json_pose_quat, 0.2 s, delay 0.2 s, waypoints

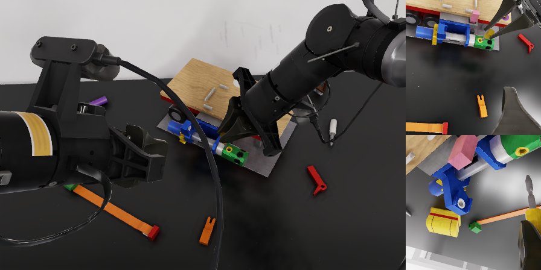R 352 -10 144, 2 58 -81, -94 -25 -21, 10. L 230 88 277, 52 -49 -70, -47 -85 25, 32. Camera 14 19 567, 62 2 -78, -1 -100 -3
{"right": {"position": [0.352, -0.010, 0.144], "rotation": [0.256, -0.774, 0.554, 0.170], "gripper": 0.010}, "left": {"position": [0.230, 0.088, 0.277], "rotation": [0.204, 0.903, -0.186, 0.329], "gripper": 0.032}}

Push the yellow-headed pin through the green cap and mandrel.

{"right": {"position": [0.358, -0.013, 0.141], "rotation": [0.256, -0.775, 0.549, 0.179], "gripper": 0.000}, "left": {"position": [0.231, 0.088, 0.277], "rotation": [0.203, 0.903, -0.186, 0.329], "gripper": 0.033}}
